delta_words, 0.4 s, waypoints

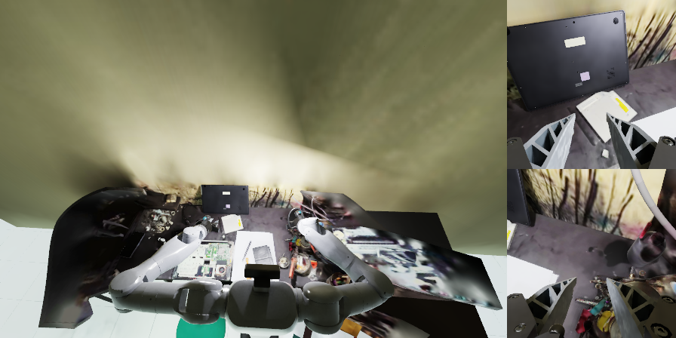R 213 1100 568, -14 81 57, 97 0 25, 32. L -253 1126 590, 27 63 73, 94 -1 -35, 34. Camera 1315, -1 74 67, 100 2 0

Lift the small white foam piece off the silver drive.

R left 27 down 20 near 34 tipnear 3 ccw 23 tipright 4 close 32 L right 12 down 42 near 5 tipnear 10 cw 5 tipleft 5 close 8
